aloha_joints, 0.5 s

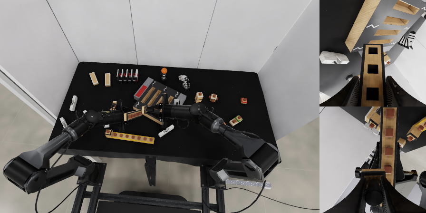R joints 38 76 -49 80 32 45, 219 16 233, 25 88 -39, -81 -3 -59, 16. L joints -26 61 -33 -60 28 -62, 229 102 164, 45 -68 -58, 84 10 53, 31. Camera -158 -24 922, 50 0 -87, 3 -100 2
[-0.462, 1.068, -0.570, -1.042, 0.483, -1.081, 0.31, 0.666, 1.321, -0.854, 1.404, 0.562, 0.789, 0.16]

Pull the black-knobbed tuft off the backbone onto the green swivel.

[-0.470, 1.058, -0.599, -1.026, 0.480, -1.113, 0.00, 0.675, 1.316, -0.852, 1.390, 0.528, 0.793, 0.00]
